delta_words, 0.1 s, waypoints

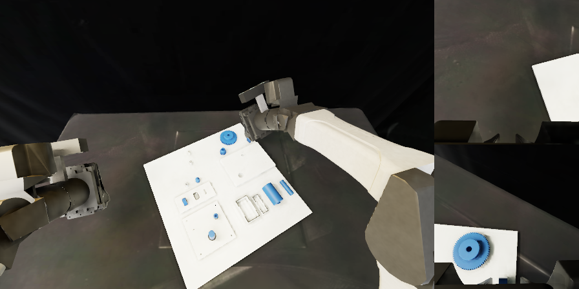R 112 502 386, -38 72 58, 83 -2 56, 37. L -284 441 137, -13 82 56, 98 0 22, 21. Camera 553, -1 83 56, 100 1 0

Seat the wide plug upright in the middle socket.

R right 1 down 18 near 7 tipnear 2 cw 1 tipright 1 close 1 L right 0 tipaway 0 open 1
